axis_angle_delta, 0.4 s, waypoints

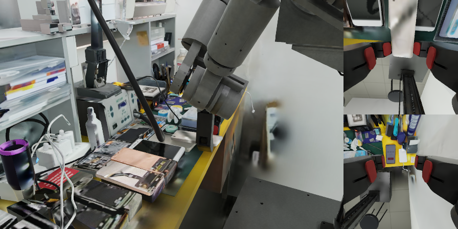R 293 -437 270, 31 2 -95, 2 -100 -2, 106. L 236 154 27, -1 0 -100, 10 -99 0, 48. Camera -9 860 438, 43 -81 -39, -88 -47 0

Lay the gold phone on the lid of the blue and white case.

left position: 0.1 -0.3 4.6; rotation: -0.49 -0.43 0.76 0.6; gripper: 3.7
